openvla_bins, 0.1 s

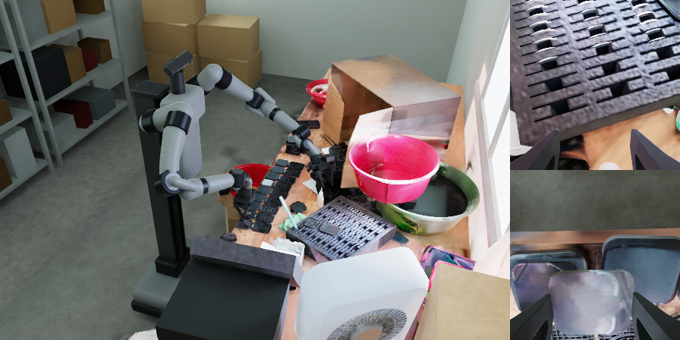R -44 176 1914, 0 83 56, 34 -53 78, 47. L 309 61 1922, 33 92 -21, -90 25 -35, 43. Camera 1272, 0 -83 -56

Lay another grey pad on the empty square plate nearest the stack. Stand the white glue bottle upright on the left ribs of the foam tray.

131 124 133 130 128 126 122 123 127 130 127 136 131 176
